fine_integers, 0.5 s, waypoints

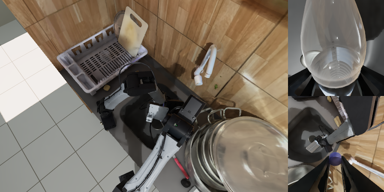R 274 29 473, 14 68 -72, 39 63 67, 29. L 353 122 40, 13 -6 -99, 99 3 13, 78. Camera 76 -189 1110, 18 42 -89, 92 -39 0
27374,2860,47261,-6580,-28206,-11723,2912,35299,12245,3956,20922,21540,699,7782

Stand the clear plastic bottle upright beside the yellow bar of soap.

27353,2884,47269,-6596,-28194,-11716,2204,34837,12437,8956,20870,21570,577,6668
